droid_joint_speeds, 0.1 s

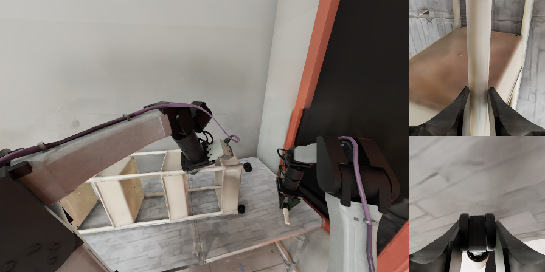R joints -12 120 87 -55 -4 4, 356 -291 34, 4 7 -100, -27 -96 -8, 26. L joints -32 85 93 -69 -2 51, 299 85 264, 43 -22 -88, -90 -18 -39, 15. Camera -83 10 557, 92 8 -39, 7 -100 -3

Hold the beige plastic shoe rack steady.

[-0.01, 0.01, -0.02, 0.06, -0.01, -0.02, 1.00, 0.00, -0.03, -0.02, 0.01, -0.01, -0.03, 1.00]
